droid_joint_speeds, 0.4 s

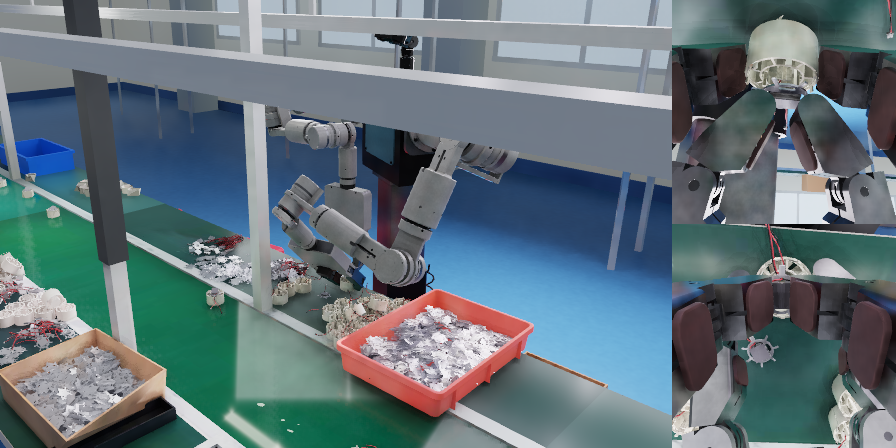R joints -14 113 3 -80 76 96 -107, 198 38 58, 0 1 -100, -46 89 1, 20. L joints -115 -87 144 -98 -70 101 -108, 193 34 22, -58 -40 -71, 57 -82 -1, 48. Camera 857 1739 889, -32 -88 -34, -94 34 0

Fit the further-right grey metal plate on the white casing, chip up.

[-0.03, 0.00, 0.00, 0.01, -0.03, 0.00, -0.01, 0.81, 0.00, 0.00, 0.00, 0.00, 0.00, 0.00, 0.00, 0.53]
